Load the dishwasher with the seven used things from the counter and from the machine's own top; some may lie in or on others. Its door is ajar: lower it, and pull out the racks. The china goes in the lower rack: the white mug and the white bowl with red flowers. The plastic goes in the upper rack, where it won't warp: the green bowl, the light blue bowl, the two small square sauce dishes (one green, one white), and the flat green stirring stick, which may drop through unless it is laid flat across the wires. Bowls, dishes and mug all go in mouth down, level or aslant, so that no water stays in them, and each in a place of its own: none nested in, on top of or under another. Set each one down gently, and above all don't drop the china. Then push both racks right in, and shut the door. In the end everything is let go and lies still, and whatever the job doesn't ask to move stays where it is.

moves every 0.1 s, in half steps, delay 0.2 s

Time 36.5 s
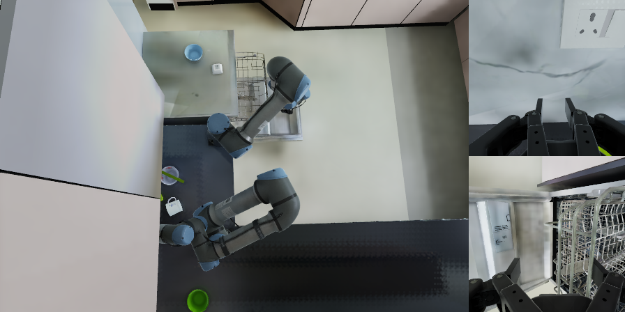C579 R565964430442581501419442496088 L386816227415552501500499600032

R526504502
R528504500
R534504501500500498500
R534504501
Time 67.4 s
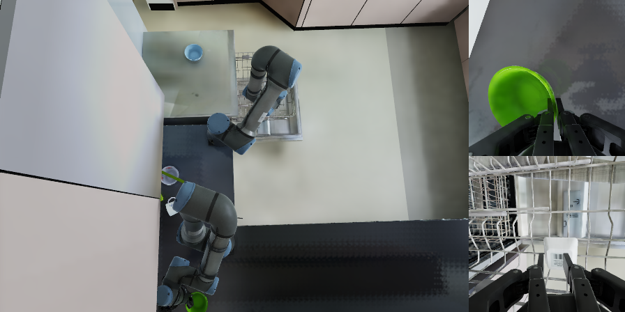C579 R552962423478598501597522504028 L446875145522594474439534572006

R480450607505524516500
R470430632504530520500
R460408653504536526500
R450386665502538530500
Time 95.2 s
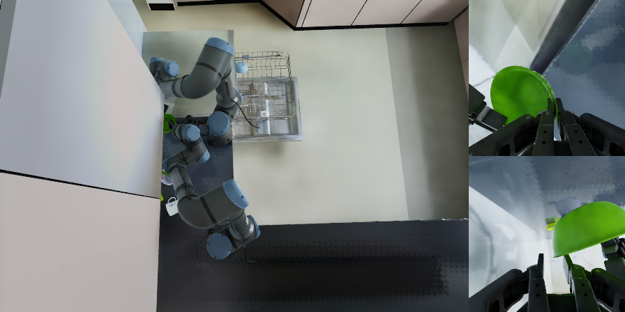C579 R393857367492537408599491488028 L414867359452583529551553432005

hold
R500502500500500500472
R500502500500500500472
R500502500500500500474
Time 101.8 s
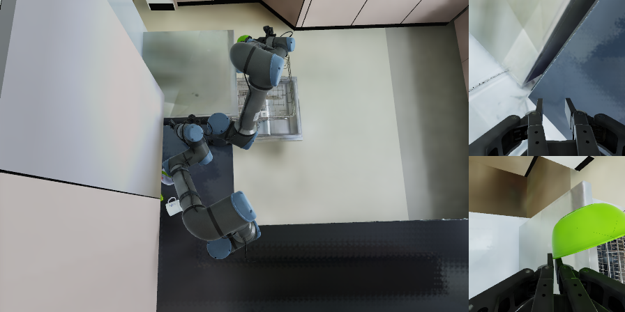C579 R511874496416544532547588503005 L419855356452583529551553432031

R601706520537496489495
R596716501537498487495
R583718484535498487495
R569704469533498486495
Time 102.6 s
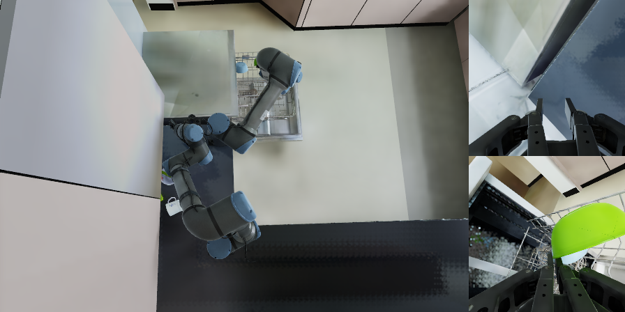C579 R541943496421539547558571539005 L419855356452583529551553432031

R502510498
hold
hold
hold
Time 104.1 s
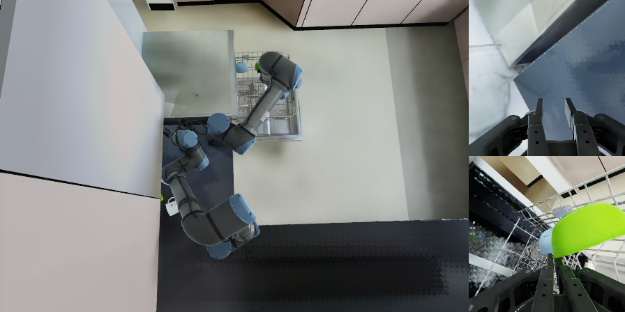C579 R542951494422539549560568542005 L414858345455586525575551458031

L478520424524438478500
L482522422524436478500
L486522423522434478500
L488522421522432478500
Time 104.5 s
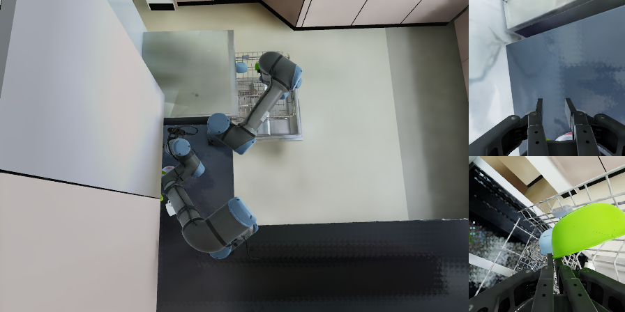C579 R542951494422539549560568542005 L410862332459589520591542497031

L490522423522432480500
L494522425522432480500
L497522432519436481500
L501520434519438481500
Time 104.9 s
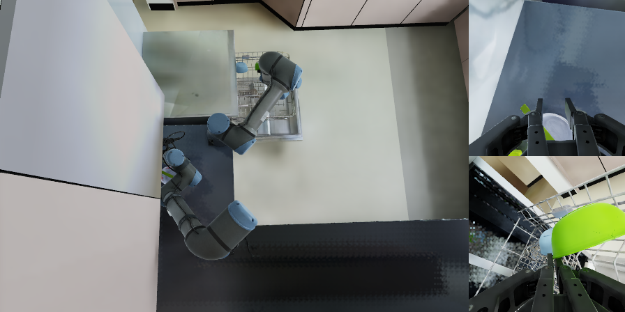C579 R542951494422539549560568542005 L407866318464592516587527541031

L502520440517442483500
L504518446515446485500
L503516454513452487500
L505514460511458489500
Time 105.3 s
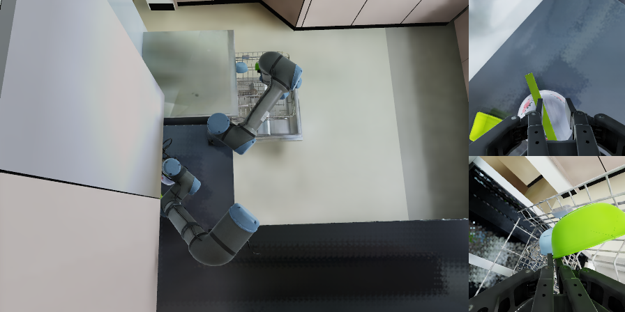C579 R542951494422539549560568542005 L407870306468594514567511574031

L505510466511466491500
L506508476507476492500
L503504484504486496500
L502502494502494498500
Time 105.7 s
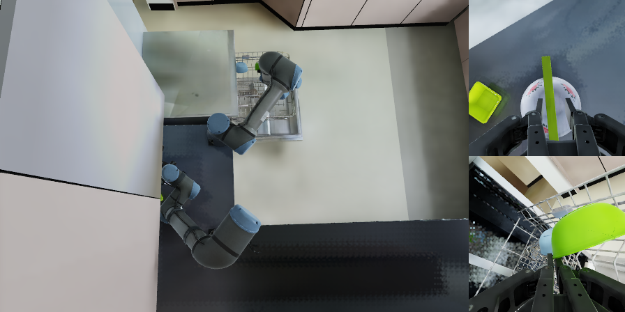C579 R542951494422539549560568542005 L408872300471595513548503588031

hold
hold
hold
hold
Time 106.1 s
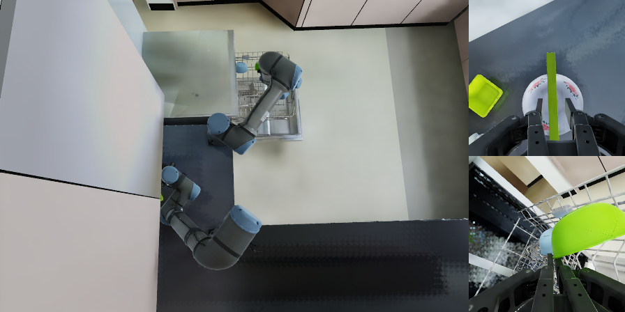C579 R542951494422539549560568542005 L409872298472595513543500590031

R500510506
R499520512
R499522514
R499522516498500500495
R499524516
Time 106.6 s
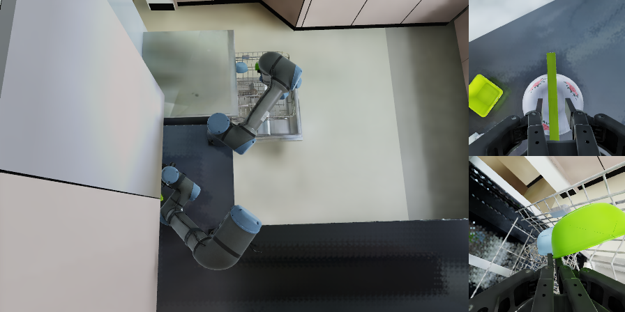C579 R542953495422539549560568542005 L409872298472595513543500590031

R499522516
R497522514
R497524516
R497524514
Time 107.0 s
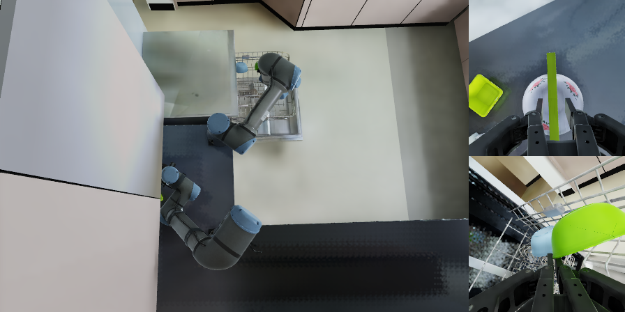C579 R542957498422539548560568541005 L409872298472595513543500590031

R499518508 L494510502
R500512502 L488520505500496500500
R498512500 L483530507
R498510500 L487526507
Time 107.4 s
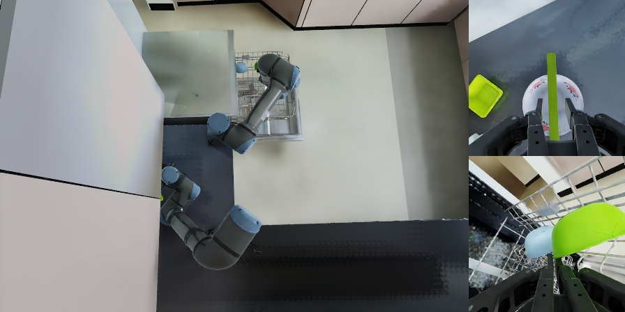C579 R542961500422540548560568541005 L408873298472595513542500591031

R500508500 L489526507
R500506502 L490528505
R498508500 L490530505
R498506500 L492526503
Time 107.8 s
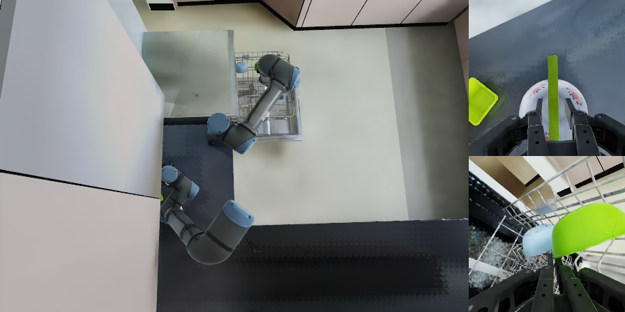C579 R542962500422540548560568541005 L406878300472595513541500591031

R498506500 L494522504
R500504500498500500517 L496514500
R498504500498500500517 L498508500
R498504500498500500517 L500502500498498500468
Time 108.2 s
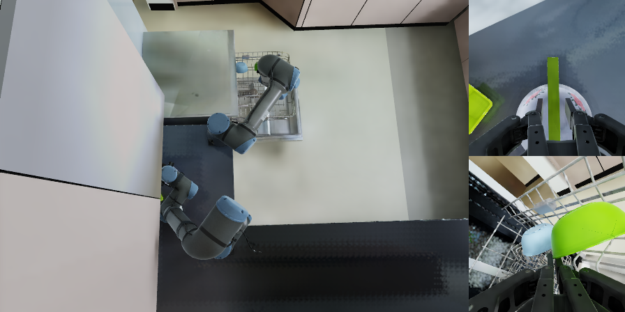C579 R542963500422539549560568541005 L404882300472595513541500591031

R498502500498500500506 L502500500500500500468
L500500500500500500469
R500502500 L500500500500500500484
R506502496 L500498500498498500485
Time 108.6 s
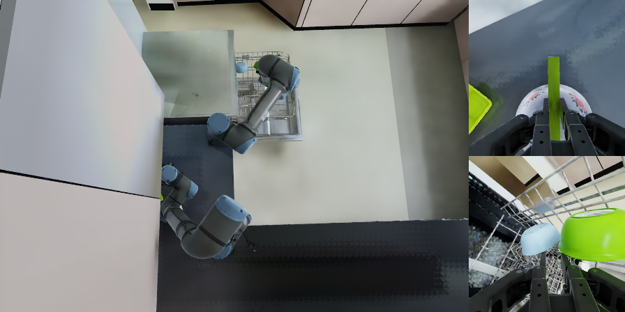C579 R542964500422540548560569541022 L404883300472595513541500591015

R515502493 L500498500498500500485
R523500486
R529498484 L500496502
R525496488
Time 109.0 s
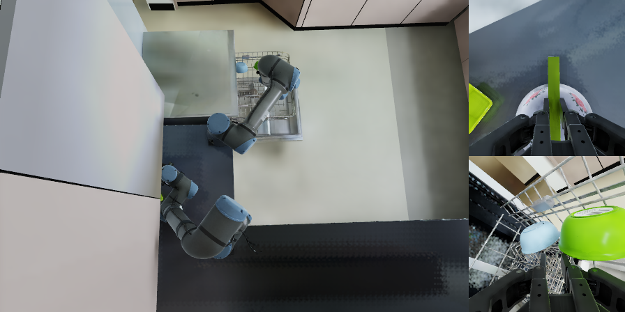C579 R543964499422540548560569540022 L404883300472595512541500591015

R525492490 L500492500
R523488490 L500488500
R525488490 L500486500
R521484490 L500480500
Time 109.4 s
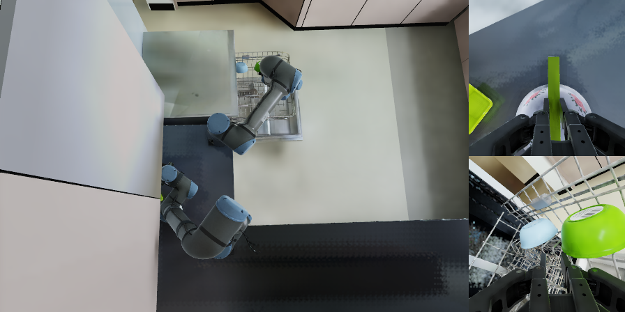C579 R547964497422540548560569540022 L404882300472595512541500591015

R521478492 L500474500
R519474491 L500470500
R512474495500500500510 L500476500
R508470495500500500510 L500480500
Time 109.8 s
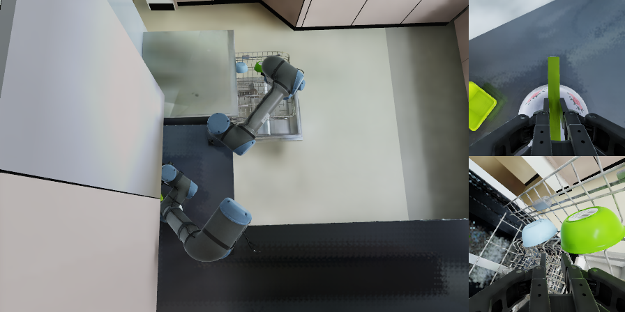C579 R551961495422540548560569540022 L404878300472595512541500591015

R506466496500500500510 L500480500
R508464497 L500480500
R506466498 L500480500
R506468498 L500482500
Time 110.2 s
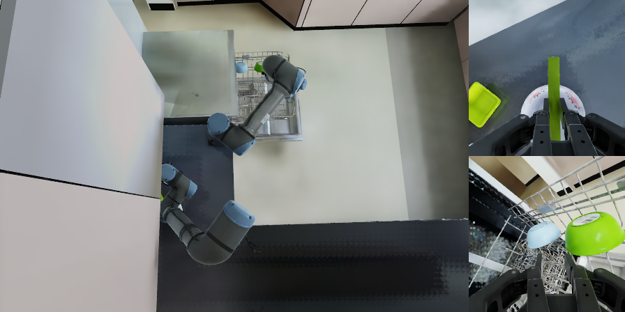C579 R552956494422540548560569540032 L404874300472595512541500591015

R504480498 L500488500
R504490498 L500494500
hold
hold
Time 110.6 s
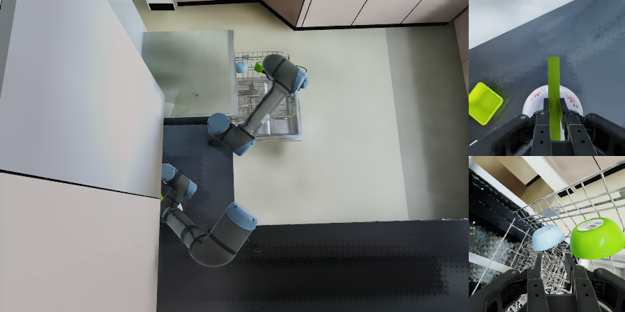C579 R553951493422540548560569541032 L404872300472595512541500591015

L500498504502502502490
L496492522506506504490
L493484546509512511490
L492476574515518515490
L493466596521524520490
L497456614524530524490
